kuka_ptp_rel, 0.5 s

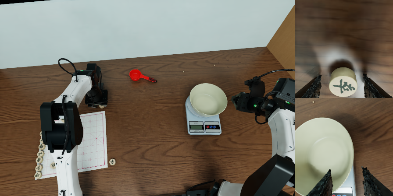R joints -35 84 62 -35 -29 -15, 338 -399 178, 67 12 -74, -13 -95 -27, 32. L joints -7 137 111 -61 1 -7, 465 194 18, 3 0 -100, 1 -100 0, 39. Camera 23 -15 813, 50 -3 -87, -10 -99 -2

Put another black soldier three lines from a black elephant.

R: GRIP(32.4)
L: PTP_REL {A1 0.00, A2 0.15, A3 0.00, A4 -0.05, A5 -0.04, A6 -0.03}
L: GRIP(33.9)
